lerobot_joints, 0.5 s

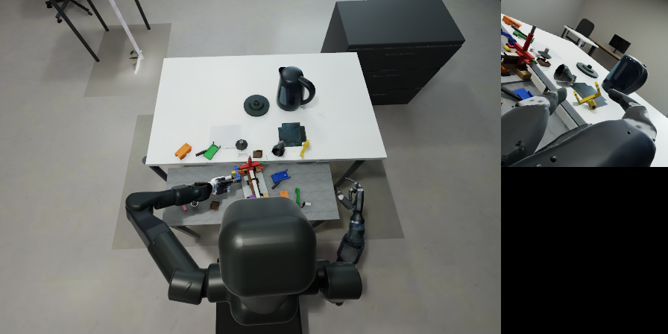R joints 9 -13 -33 -16 9 -10 14, 355 -360 156, 75 66 -2, 57 -64 51, 45, tips -1 94 168, -4 160 182, -10 98 117, -31 99 119, -48 100 120. L joints -65 50 -94 -10 -117 8 31, 430 91 49, 5 -100 -9, 57 10 -82, 30, tips -7 110 158, -6 166 167, 8 110 110, 33 113 109, 41 114 111. Camera 40 24 1092, 40 1 -92, -2 -100 -2
{"right_j1.pos": 8.9, "right_j2.pos": -13.4, "right_j3.pos": -33.3, "right_j4.pos": -16.1, "right_j5.pos": 8.8, "right_j6.pos": -9.6, "right_j7.pos": 13.7, "right_grip.pos": 51, "right_thumb_x.pos": -0.6, "right_thumb_y.pos": 94.4, "right_thumb_z.pos": 168.5, "right_index_x.pos": -4.0, "right_index_y.pos": 160.0, "right_index_z.pos": 182.0, "right_middle_x.pos": -9.6, "right_middle_y.pos": 97.7, "right_middle_z.pos": 117.0, "right_ring_x.pos": -30.6, "right_ring_y.pos": 98.9, "right_ring_z.pos": 118.9, "right_little_x.pos": -47.8, "right_little_y.pos": 100.4, "right_little_z.pos": 120.4, "left_j1.pos": -65.4, "left_j2.pos": 49.9, "left_j3.pos": -93.7, "left_j4.pos": -9.7, "left_j5.pos": -117.1, "left_j6.pos": 8.0, "left_j7.pos": 31.5, "left_grip.pos": 34, "left_thumb_x.pos": -7.3, "left_thumb_y.pos": 110.3, "left_thumb_z.pos": 158.1, "left_index_x.pos": -6.4, "left_index_y.pos": 165.7, "left_index_z.pos": 167.4, "left_middle_x.pos": 7.8, "left_middle_y.pos": 109.5, "left_middle_z.pos": 109.6, "left_ring_x.pos": 32.7, "left_ring_y.pos": 112.7, "left_ring_z.pos": 109.3, "left_little_x.pos": 41.3, "left_little_y.pos": 114.3, "left_little_z.pos": 110.9}

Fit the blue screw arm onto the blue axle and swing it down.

{"right_j1.pos": 8.9, "right_j2.pos": -13.4, "right_j3.pos": -33.3, "right_j4.pos": -16.1, "right_j5.pos": 8.8, "right_j6.pos": -9.6, "right_j7.pos": 13.7, "right_grip.pos": 56, "right_thumb_x.pos": -0.6, "right_thumb_y.pos": 94.7, "right_thumb_z.pos": 168.4, "right_index_x.pos": -3.9, "right_index_y.pos": 159.3, "right_index_z.pos": 182.0, "right_middle_x.pos": -9.6, "right_middle_y.pos": 97.7, "right_middle_z.pos": 117.0, "right_ring_x.pos": -30.6, "right_ring_y.pos": 98.9, "right_ring_z.pos": 118.9, "right_little_x.pos": -47.8, "right_little_y.pos": 100.4, "right_little_z.pos": 120.4, "left_j1.pos": -65.8, "left_j2.pos": 48.5, "left_j3.pos": -93.7, "left_j4.pos": -9.8, "left_j5.pos": -117.7, "left_j6.pos": 7.4, "left_j7.pos": 33.2, "left_grip.pos": 0, "left_thumb_x.pos": -7.3, "left_thumb_y.pos": 110.0, "left_thumb_z.pos": 158.2, "left_index_x.pos": -6.4, "left_index_y.pos": 165.5, "left_index_z.pos": 167.3, "left_middle_x.pos": 7.8, "left_middle_y.pos": 109.5, "left_middle_z.pos": 109.6, "left_ring_x.pos": 32.7, "left_ring_y.pos": 112.7, "left_ring_z.pos": 109.3, "left_little_x.pos": 41.3, "left_little_y.pos": 114.3, "left_little_z.pos": 110.9}
